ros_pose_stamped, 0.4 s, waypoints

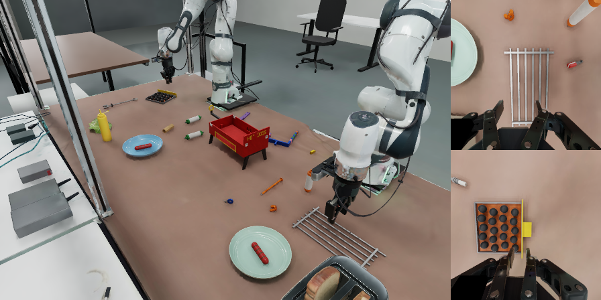R 206 -847 110, 0 0 -100, -93 -37 0, 23. L 436 629 124, 0 1 -100, -100 -2 0, 60. Camera 1126 908 806, -53 -65 -55, -78 63 0
right_pose: {position: {x: 0.2061, y: -0.8468, z: 0.1095}, orientation: {x: 0.828, y: -0.560, z: 0.000, w: 0.002}}
right_gripper: {position: 0.0234}
left_pose: {position: {x: 0.4359, y: 0.6295, z: 0.1244}, orientation: {x: -0.714, y: 0.700, z: 0.007, w: 0.004}}
left_gripper: {position: 0.0600}

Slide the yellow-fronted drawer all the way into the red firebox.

right_pose: {position: {x: 0.2069, y: -0.8470, z: 0.1093}, orientation: {x: 0.826, y: -0.563, z: 0.002, w: -0.002}}
right_gripper: {position: 0.0233}
left_pose: {position: {x: 0.4341, y: 0.6310, z: 0.1162}, orientation: {x: -0.708, y: 0.707, z: -0.001, w: 0.003}}
left_gripper: {position: 0.0599}
